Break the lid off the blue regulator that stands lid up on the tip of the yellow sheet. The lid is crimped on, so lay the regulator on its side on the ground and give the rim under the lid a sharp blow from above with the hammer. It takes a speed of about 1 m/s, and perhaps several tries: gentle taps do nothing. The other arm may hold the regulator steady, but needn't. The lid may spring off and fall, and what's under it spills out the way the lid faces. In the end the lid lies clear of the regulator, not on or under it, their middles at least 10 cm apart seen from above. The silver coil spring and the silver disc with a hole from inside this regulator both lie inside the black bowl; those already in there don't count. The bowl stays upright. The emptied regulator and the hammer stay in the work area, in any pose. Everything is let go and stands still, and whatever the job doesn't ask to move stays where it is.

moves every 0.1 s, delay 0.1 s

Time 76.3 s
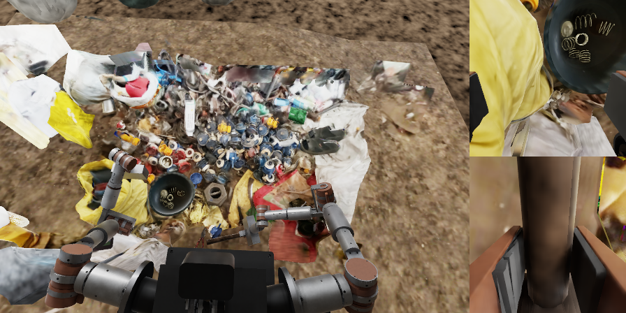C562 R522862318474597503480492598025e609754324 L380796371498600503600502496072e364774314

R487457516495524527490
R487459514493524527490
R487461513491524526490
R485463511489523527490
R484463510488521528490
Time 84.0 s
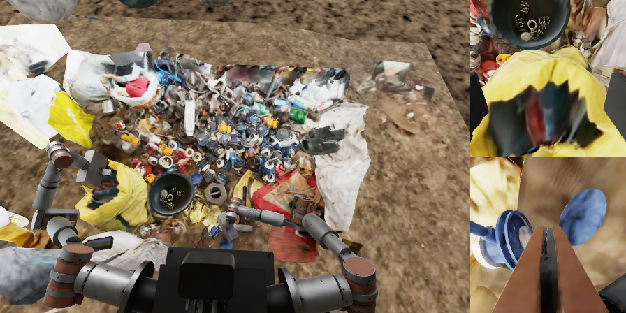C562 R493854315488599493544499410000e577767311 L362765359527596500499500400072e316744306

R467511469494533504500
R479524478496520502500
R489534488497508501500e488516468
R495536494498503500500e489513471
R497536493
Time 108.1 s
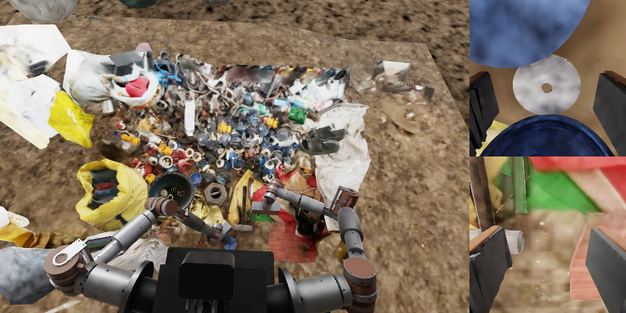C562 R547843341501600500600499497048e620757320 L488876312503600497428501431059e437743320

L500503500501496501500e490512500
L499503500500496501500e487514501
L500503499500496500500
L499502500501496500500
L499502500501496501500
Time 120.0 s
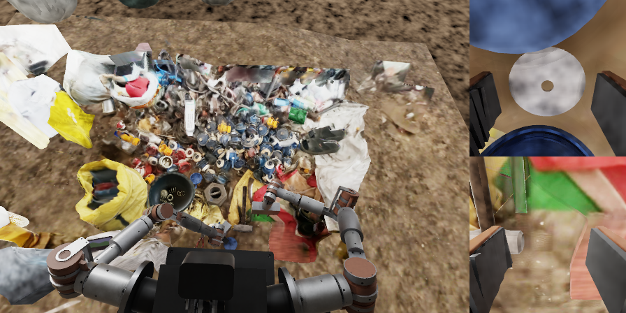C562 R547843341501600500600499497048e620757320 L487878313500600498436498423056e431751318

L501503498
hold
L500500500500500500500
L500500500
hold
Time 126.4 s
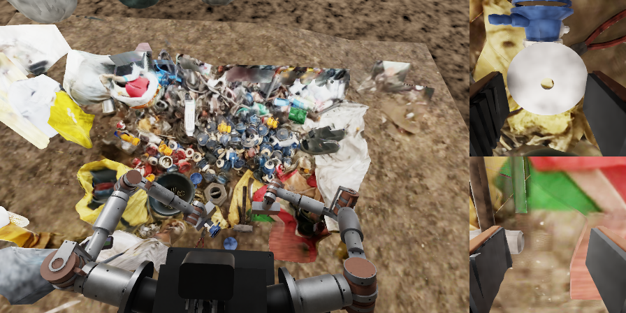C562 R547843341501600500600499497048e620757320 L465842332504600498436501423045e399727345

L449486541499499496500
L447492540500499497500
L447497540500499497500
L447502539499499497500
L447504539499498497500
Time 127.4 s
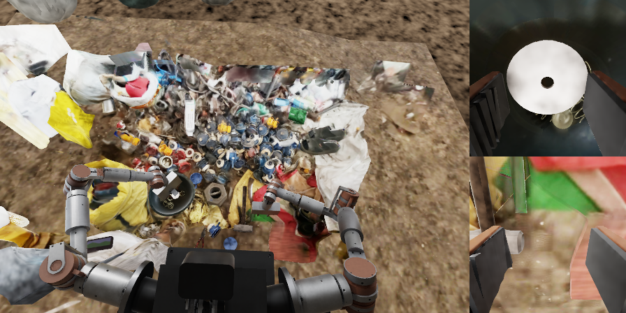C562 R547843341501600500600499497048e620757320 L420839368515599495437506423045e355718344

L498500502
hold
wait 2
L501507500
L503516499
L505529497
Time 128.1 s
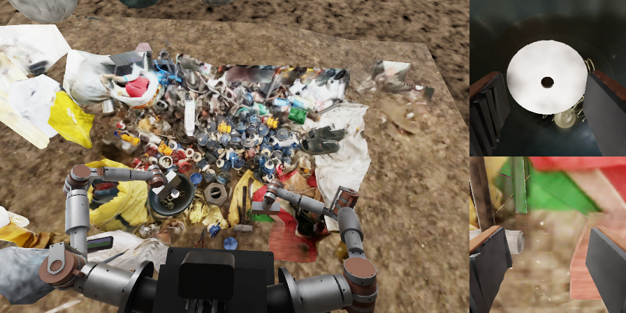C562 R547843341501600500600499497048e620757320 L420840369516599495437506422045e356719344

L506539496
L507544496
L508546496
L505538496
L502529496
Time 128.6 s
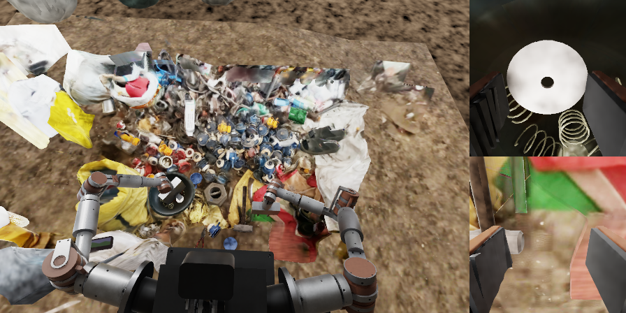C562 R547843341501600500600499497048e620757320 L422861368515599495437506423045e366732343

L501519498
L501512498
L500505499499500500514
L500501499499500500514
hold
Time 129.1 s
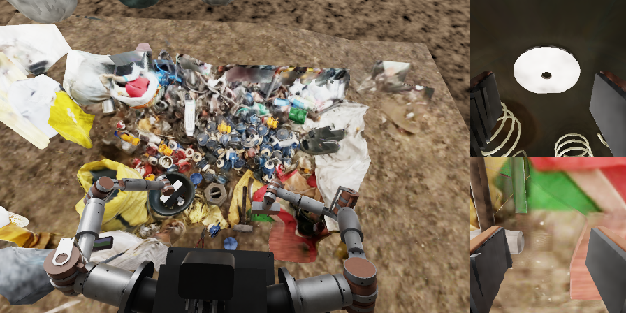C562 R547843341501600500600499497048e620757320 L422868367515599494437505423057e369739341

hold
hold
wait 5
L499491501
L498482501
L496466503
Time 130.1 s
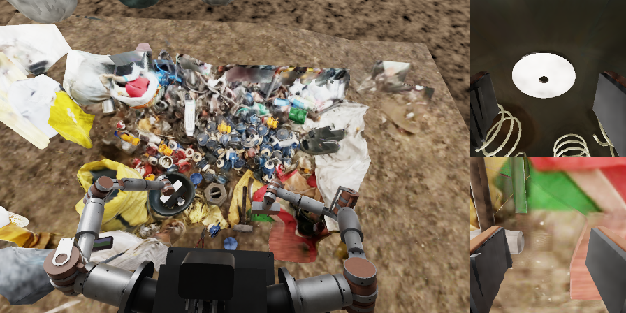C562 R547843341501600500600499497048e620757320 L423866366515599493436505423059e368737341

L494454503
L494445503501500499475
L495440502500501499475
L508451485497507499491
L522463469495513498500
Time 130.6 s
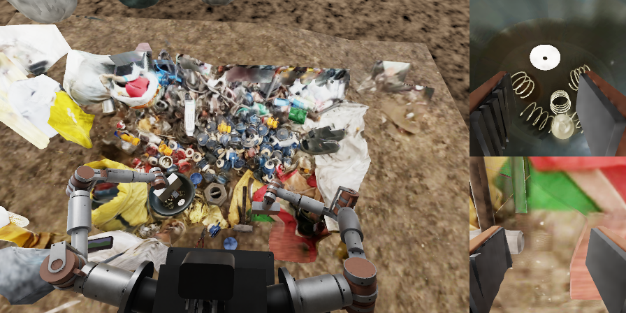C562 R547843341501600500600499497048e620757320 L421841366516598492435504424036e358720344

L526482462494514498500
L526496464494513498500
L515500479497508499500
L504500494
hold
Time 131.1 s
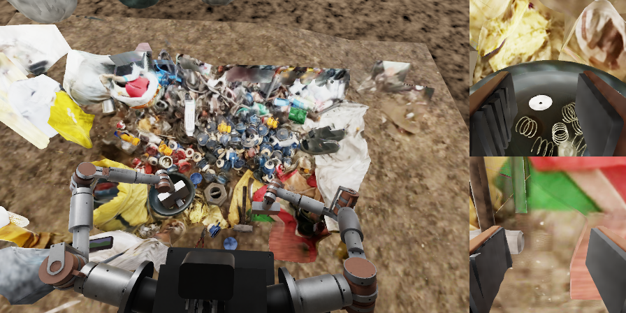C562 R547843341501600500600499497048e620757320 L431834351516597481421501439035e362717346

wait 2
L502504496499501500500e504502501
L508512485496505500500e516506503
L516521471493510501500e533511506
L523529459491515501500e548515506
L529533449489518501500e560519503
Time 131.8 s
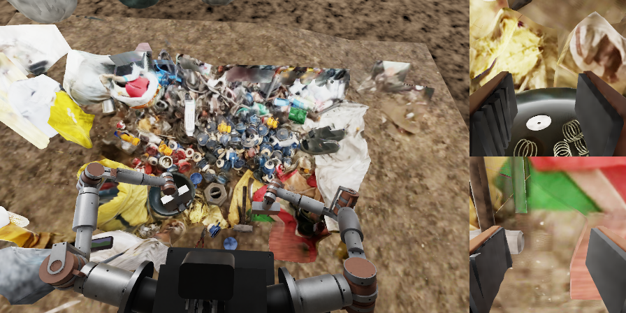C562 R547843341501600500600499497048e620757320 L436840342512595473415496448035e371720347

L533533443489519500500e568521498
L536532440490520498500e571521492
L537529441491520497500e571521486
L538524443492519495500e568519480
L538519448494517494500e561516477
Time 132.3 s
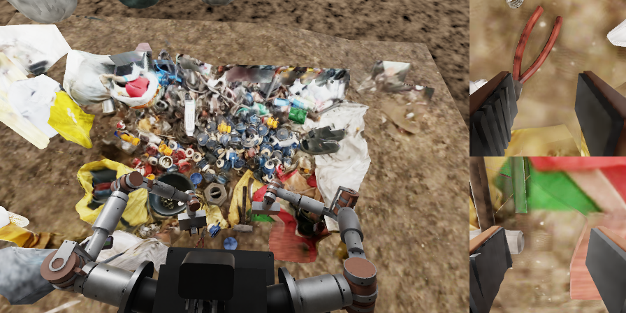C562 R547843341501600500600499497048e620757320 L453856312501588453402493483035e405730343

L533515457496514495500e551513477
L526510467497511496500e538509480
L516506480499506497500e522505487
L506502492e508501495
hold
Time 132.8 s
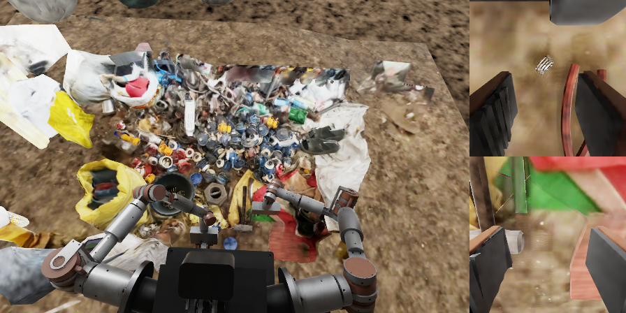C562 R547843341501600500600499497048e620757320 L466862295499585448400500503035e426735333

hold
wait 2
L501506497501504499494
L501512494502508497494
L501518489502512496500
L501522487503514495500
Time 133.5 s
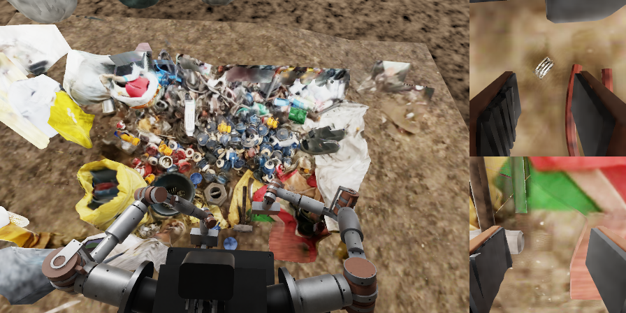C562 R547843341501600500600499497048e620757320 L466865293497586450401503511031e427737331

L502517489503510496500
L501510492501507498500e498512494
L500505497500504499500e495509498
L500502498
L500500500
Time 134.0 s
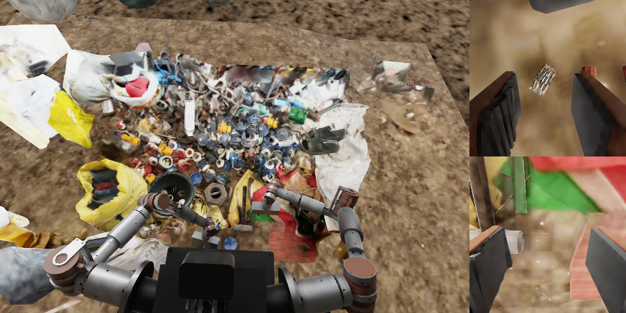C562 R547843341501600500600499497048e620757320 L466872289494588453404507526031e429743326

hold
L500501499
L500502499
L501502499
L501502499
L500502499
L500502499e493506500
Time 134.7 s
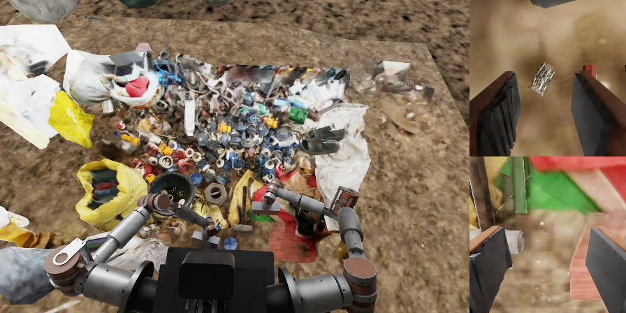C562 R547843341501600500600499497048e620757320 L466873290494588453404507525031e428744326

L501502499e492507500
L501503498
L500503498
L500502499
L500502499
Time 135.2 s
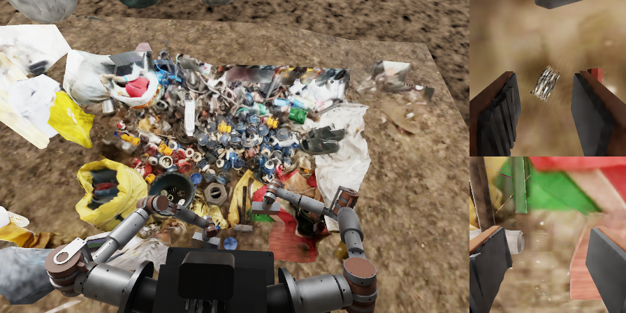C562 R547843341501600500600499497048e620757320 L467874289494588453404507526031e427747325

L500502498
L500502498e493506500
L500502499e492507500
L500502498
L500502498
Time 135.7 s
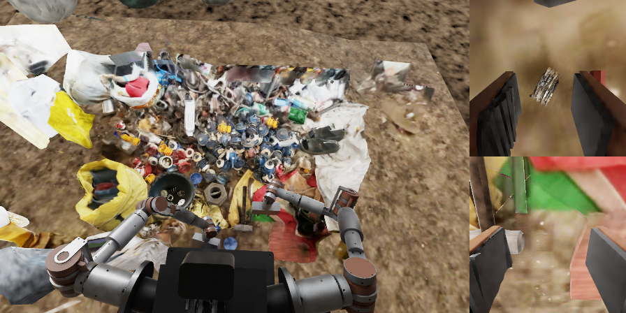C562 R547843341501600500600499497048e620757320 L467875288494588453404507526031e425749325

L500502499
L500503499
L500503499
L500502498e493506499
L500502499e493507499
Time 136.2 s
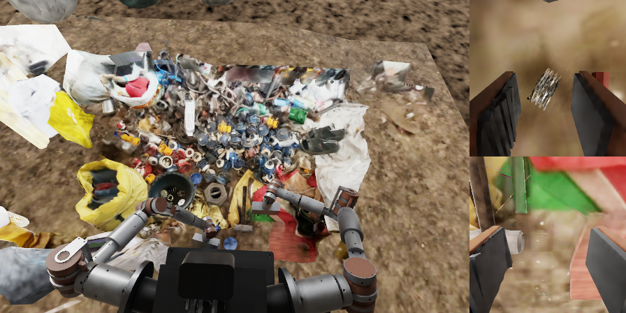C562 R547843341501600500600499497048e620757320 L467876288494588453404507526031e425750324

L500502498
L500502498
L500502499
L500503499
L500503498
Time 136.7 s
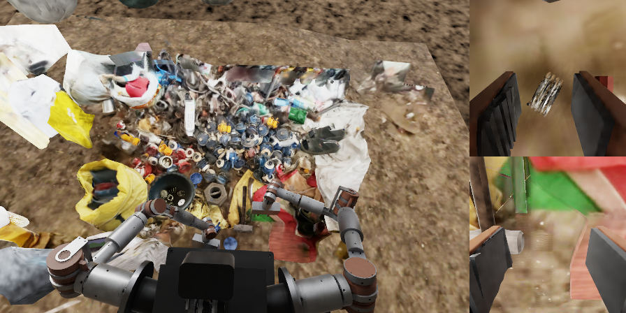C562 R547843341501600500600499497048e620757320 L467877287494588453404507525031e423752324

L500502498
L500500500
L500500500
L500500500
L500498500
L499498500
hold
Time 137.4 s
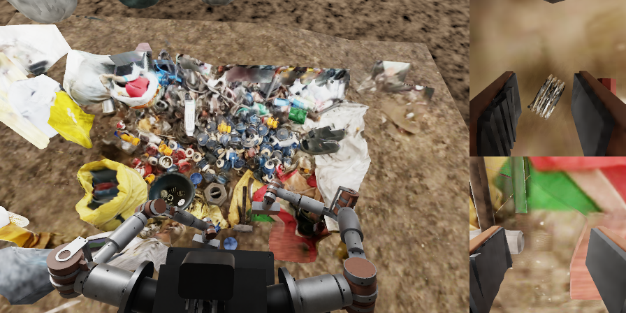C562 R547843341501600500600499497048e620757320 L467877286494588452404507525030e423752323

hold
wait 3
L500501499
L501501500500500500495
L500500500500500500495
L500500500500500500495
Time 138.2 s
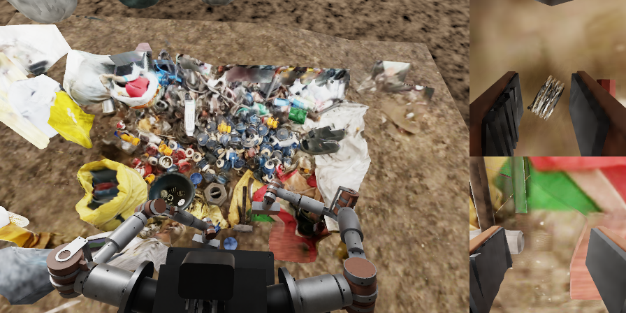C562 R547843341501600500600499497048e620757320 L467877287494588453404507525027e423752323

L500500500500500500495
L500500500500500500495
L500500500500500500495
L500500500500500500495
L500500500500500500495
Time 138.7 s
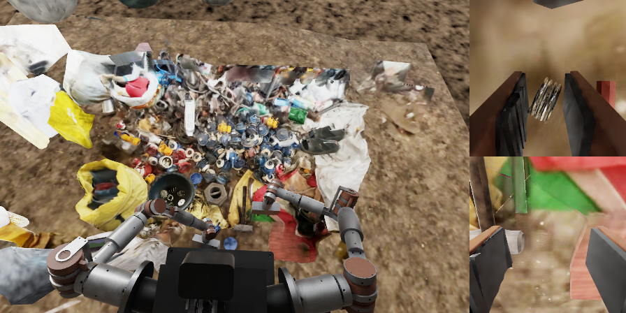C562 R547843341501600500600499497048e620757320 L467877286494588452404507526020e423752323

L500500500500500500495
L500500500500500500495
L500500500500500500495
L500500500500500500495
L500500500500500500495
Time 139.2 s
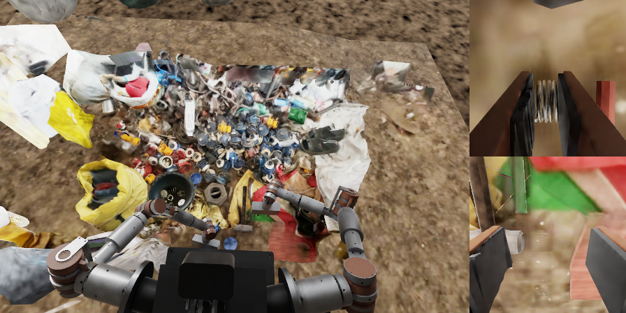C562 R547843341501600500600499497048e620757320 L467877286494588452404507526012e423752324

hold
hold
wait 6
L501492504
L501483509
L501469519
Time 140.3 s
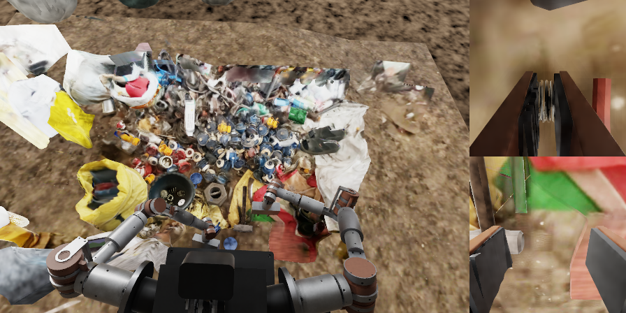C562 R547843341501600500600499497048e620757320 L467875287494588453404507526008e423750325

L502457525
L494453537503500499500
L485454544506500498500
L474461550509499496500
L466467551510499496500e459452527
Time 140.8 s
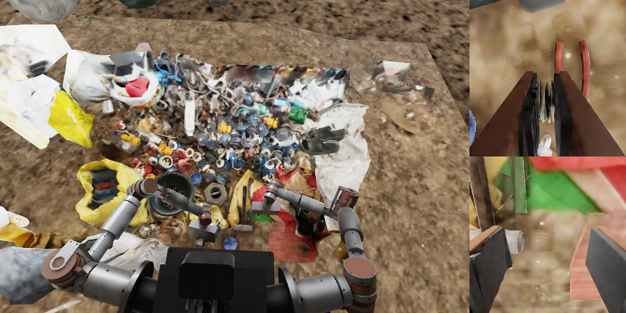C562 R547843341501600500600499497048e620757320 L463853304496590457404508526008e415730339

L461470552511499496500
L463470552511500496500
L460475553511500496500
L460481554511499496500
L457489553511499496500
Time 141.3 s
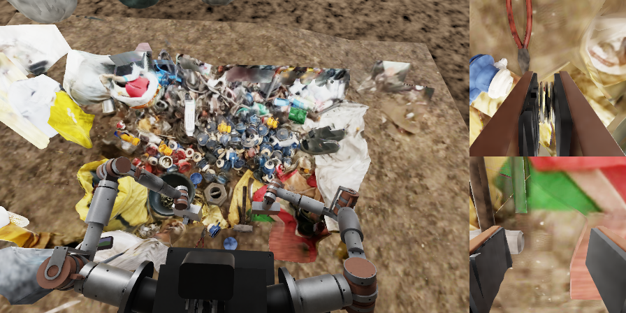C562 R547843341501600500600499497048e620757320 L445839331505597476405512527008e394708349

L456494553512499495500
L454500551511499496500
L455503552511499496500
L461504543509499496500
L466504536508499497500
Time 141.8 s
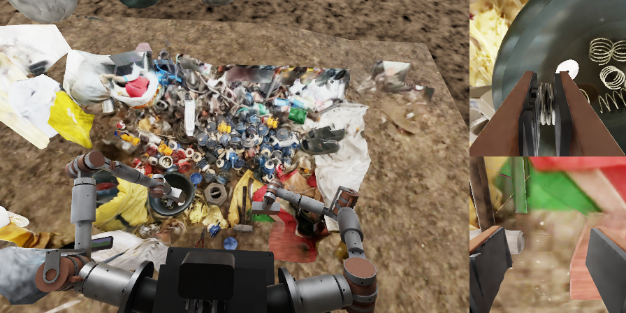C562 R547843341501600500600499497048e620757320 L423838359514599496406515529008e374700350

L478503524505499498500
L485502515503499499500
L494501507
L498500501
hold
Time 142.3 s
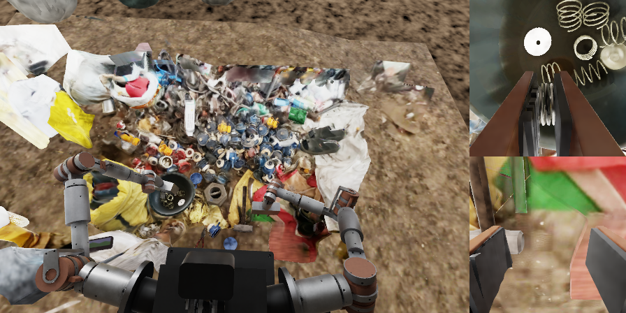C562 R547843341501600500600499497048e620757320 L415838370517598503406515530008e365701349

hold
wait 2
L495504502
L490509504
L496526503
L503540501
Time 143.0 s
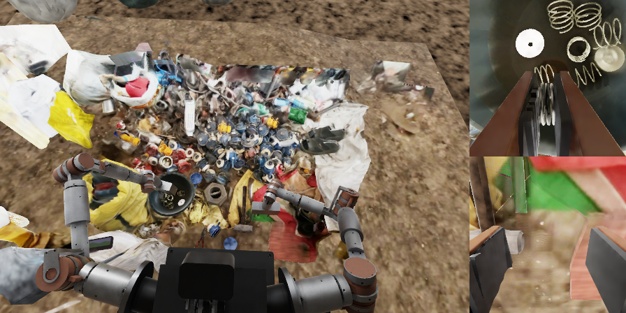C562 R547843341501600500600499497048e620757320 L412842371517599504406515529008e365704348

L507547498
L508549499
L506541498
L503531497
L501520498
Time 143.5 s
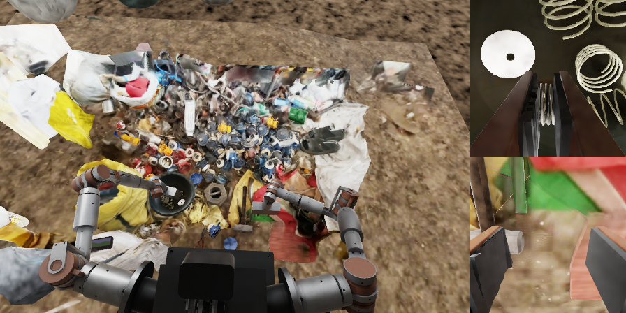C562 R547843341501600500600499497048e620757320 L414862371517599503406515529008e371723347

L501513498
L501506499500500500514
L501502499500500500514
L500500500500501500505
hold
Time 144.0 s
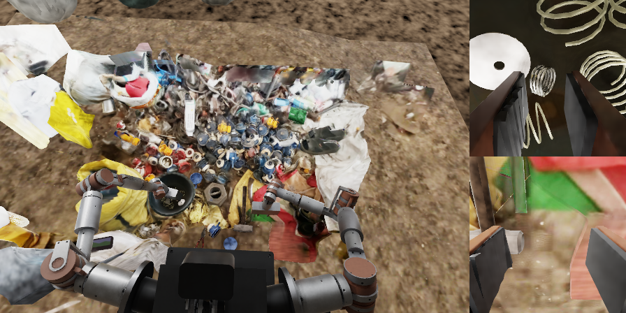C562 R547843341501600500600499497048e620757320 L415868371517599503406515530022e372729345

hold
hold
hold
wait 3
L499492500
L498484499
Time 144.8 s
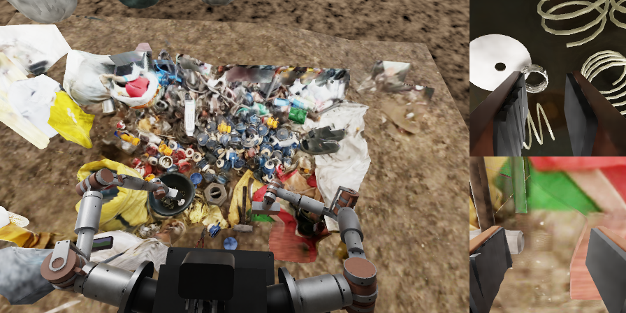C562 R547843341501600500600499497048e620757320 L415868371517598503406515530022e371727346

L497471501
L495461501
L494451501
L493446500
L493444496
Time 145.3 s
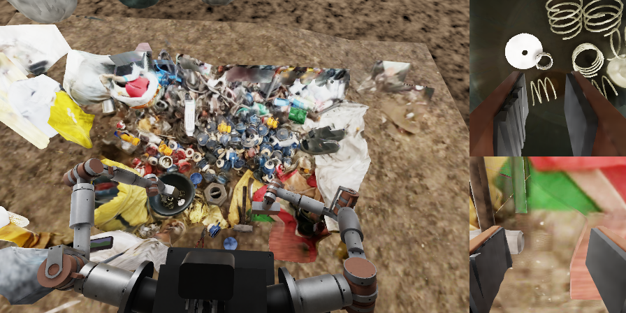C562 R547843341501600500600499497048e620757320 L413849370517598503406516530022e367710348

L493446490
L494458484
L495469480
L496480484
L497488490e491491496
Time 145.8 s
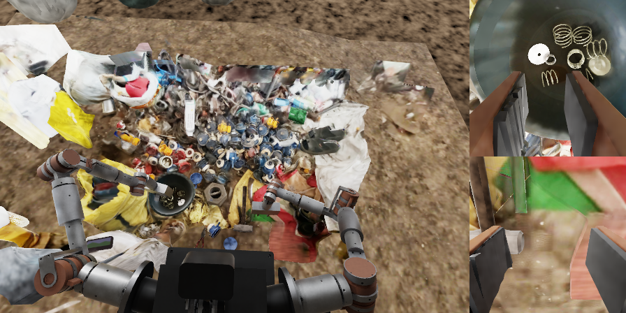C562 R547843341501600500600499497048e620757320 L411827361517598503406516530022e357691346

L499494496e498495499
hold
hold
hold
hold
